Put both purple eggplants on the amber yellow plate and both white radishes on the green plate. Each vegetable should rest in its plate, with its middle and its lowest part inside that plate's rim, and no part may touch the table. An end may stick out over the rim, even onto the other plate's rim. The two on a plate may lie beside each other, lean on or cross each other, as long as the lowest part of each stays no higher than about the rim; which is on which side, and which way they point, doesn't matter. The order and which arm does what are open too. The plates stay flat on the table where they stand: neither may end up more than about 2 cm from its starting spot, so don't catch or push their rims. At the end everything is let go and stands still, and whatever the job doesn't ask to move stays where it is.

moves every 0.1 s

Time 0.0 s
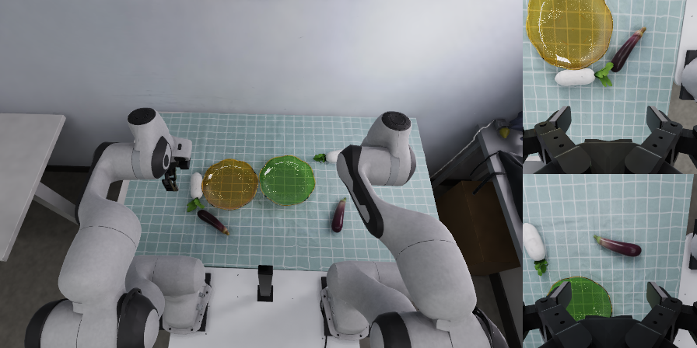C563 R579732369498600503494503400085e576652248 L426735372502600497500497400085e426651256

R500509498500494500486 L499510506500491500478
R499518496500487500486 L498520513499481499478
R499531494500481500489 L497531520498475499482
R499537493500477500500 L497533523498472499491
R500539493500475500500 L498532522499471499500
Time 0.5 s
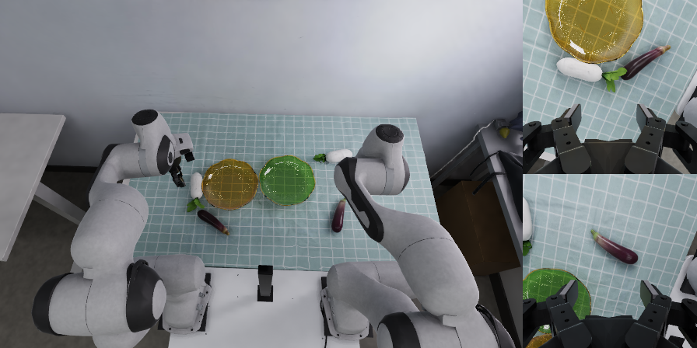C563 R578745366498600501526502403071e579652249 L425748379505600496540494409063e428646268

R500539494500475500500 L498532521499470499500
R499538495500475500500 L498534521499470499500
R499539495500475500500 L498534521499471499500
R499539495500475500500 L498534520499471499500
R500539495500475500500 L497533519499471499500
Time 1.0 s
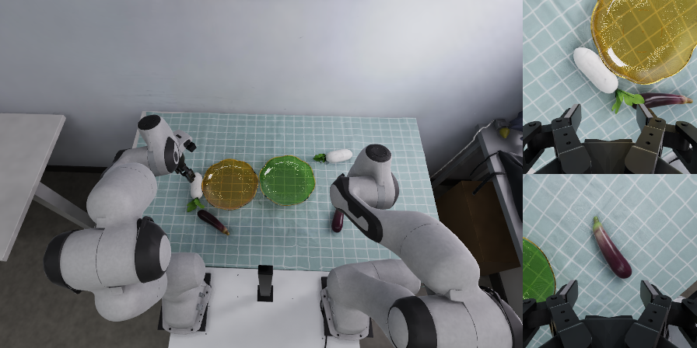C563 R577765362498600499567501426071e584649257 L424765389509600497583491445063e429644288

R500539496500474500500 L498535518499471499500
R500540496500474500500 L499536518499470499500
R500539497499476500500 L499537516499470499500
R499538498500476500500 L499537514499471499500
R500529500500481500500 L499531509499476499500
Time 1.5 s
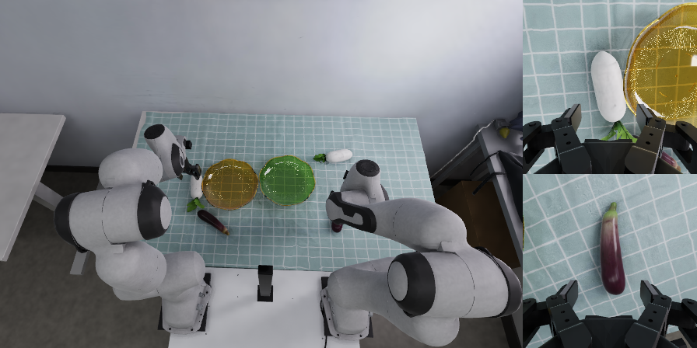C563 R577785360499600498593500464071e585645274 L424784396512599500599489496063e426645307

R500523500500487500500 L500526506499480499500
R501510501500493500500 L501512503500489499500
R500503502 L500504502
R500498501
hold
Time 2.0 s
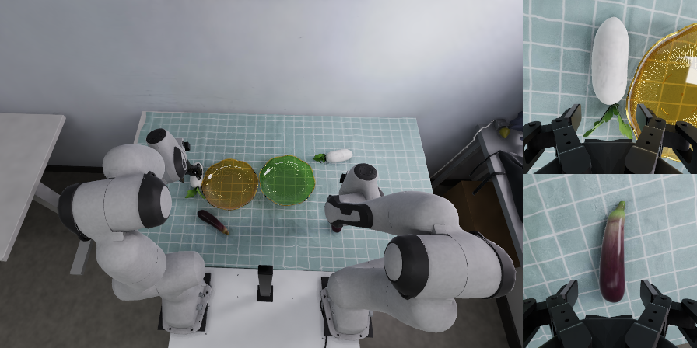C563 R577789360500600498596500472071e585644281 L424789397512599502599488510063e425647313

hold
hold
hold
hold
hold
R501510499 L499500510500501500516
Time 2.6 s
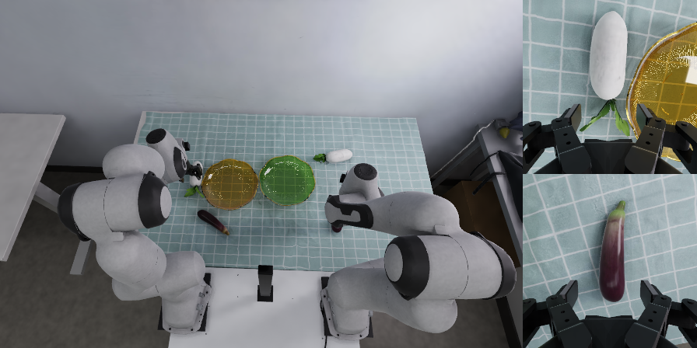C563 R577789360500600498596500472071e584644282 L424789398512599502599488509064e424647314

R502519498499500501500 L497500521500502500516
R501528499 L495501529499502500512
R500527501 L494502529
R499523502 L494503528499501501500
R500521501 L495503528500502501500
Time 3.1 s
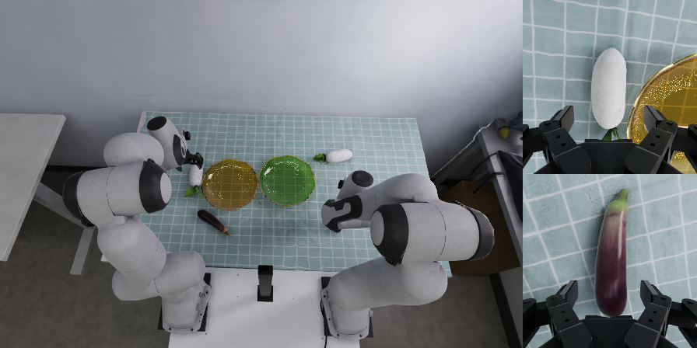C563 R577801359499600496596500472071e580645298 L422789411512599501599488506079e422651323

R500517501 L496507527
R500515501 L496509526500502500500
R500511501 L498518517
R500510501 L501524509
R499505501 L502526502
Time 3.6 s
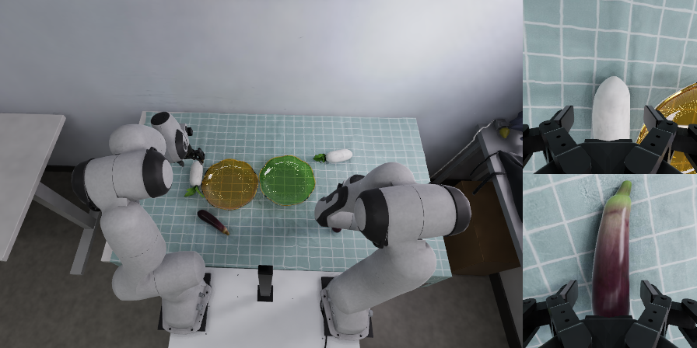C563 R577807359499600497596500472071e575647308 L422798420513599500599487504079e420657334

R500502501 L502523502
L501518502
L501516502
L501512502
L501509502
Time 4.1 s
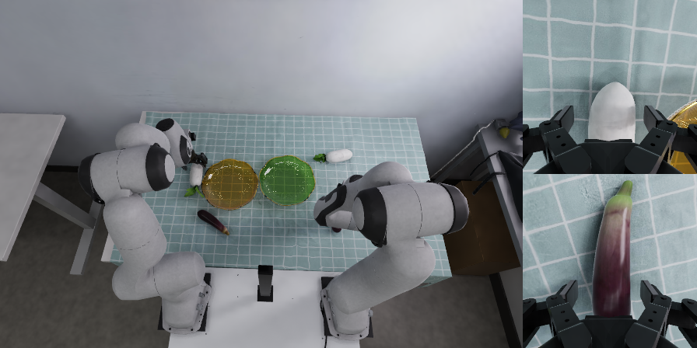C563 R577808359499600497596500472071e574647309 L423806420513599500599487504079e420661340

L500505502
L500502502
hold
hold
hold
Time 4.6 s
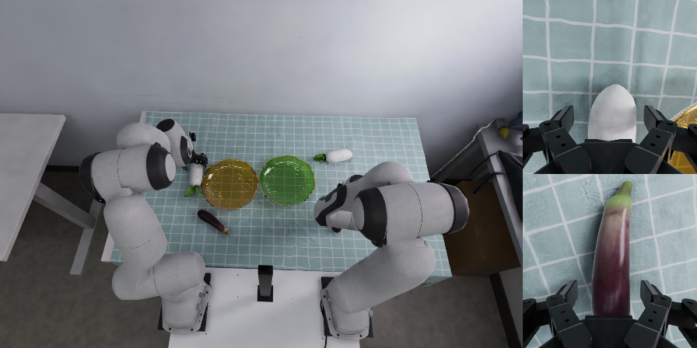C563 R577808359499600497596500472071e574647309 L423807420512599501599488504079e420661340

hold
hold
hold
R500500500500500500460 L500500500500501500460
R500500500500500500460 L500500500500501500460
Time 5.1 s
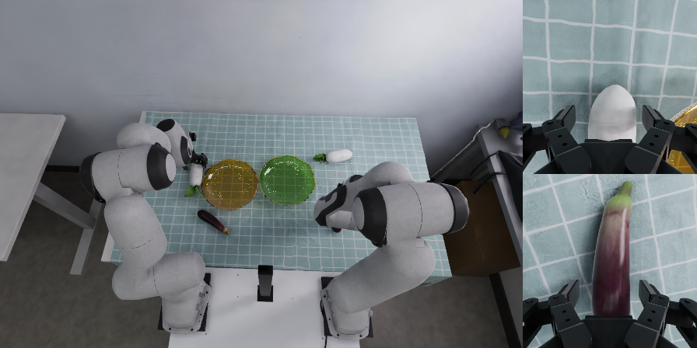C563 R577808359499600497596500472063e574647309 L423807420512599501599488504070e420661341

R500500500500500500460 L500499500500500500460
R500499500500500500460 L500499500500500500460
R500499500500500500460 L500499500500500500460
R500499500500500500461 L500499499500500500460
R500491500500500500462 L497487498500500500460
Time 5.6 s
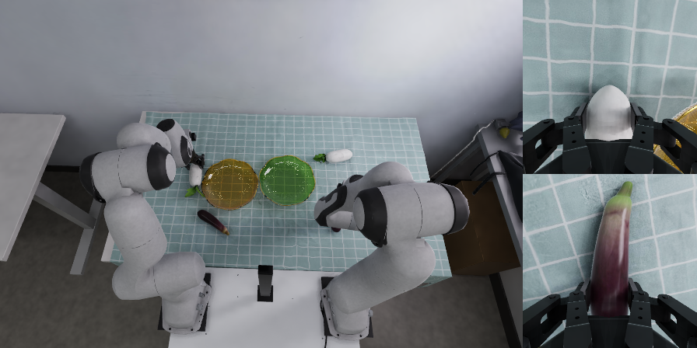C563 R577807359499600497596500472038e576647307 L423806420512599501599488504045e420660339

R500483500500500500463 L495476497500500500460
R500469499499500500463 L497458497499500500460
R500463498 L501449497
R501460499 L522455499499500501490
R500462499 L539466499500499503490
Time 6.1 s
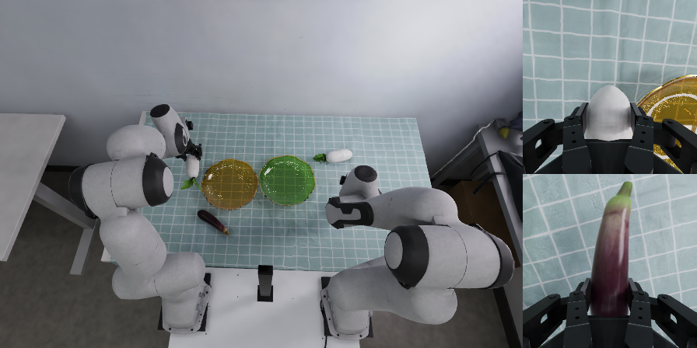C563 R577791359499600497596500472038e586644284 L427785420512599501599488504045e423652327

R500471498 L561485500500499503490
R500477499 L566493501500499503490
R500489500 L567499502
R500496500 L567500504500499503490
L567502504499499503490
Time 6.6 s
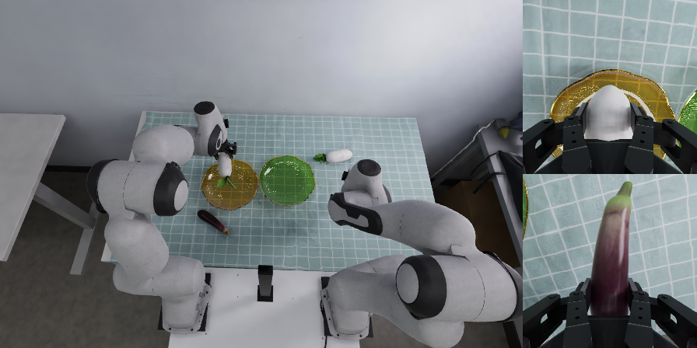C563 R577783359499600496596500473037e589645272 L462782419507600501600493505045e433652326

L567501504499499503490
L567500504499499503490
L567500504500499503490
L567502504500499503490
L567505505500499503490
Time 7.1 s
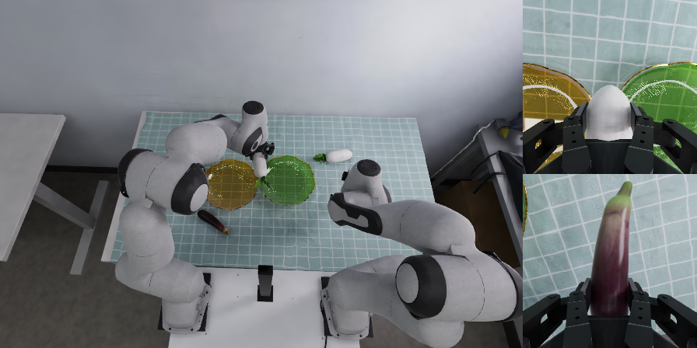C563 R577783359499600496596500472037e589645272 L499783419503600500600497506045e444658333

L558517505499499503490
L551527505499499503490
L526535504
L509534504
Re506501500 L498526503
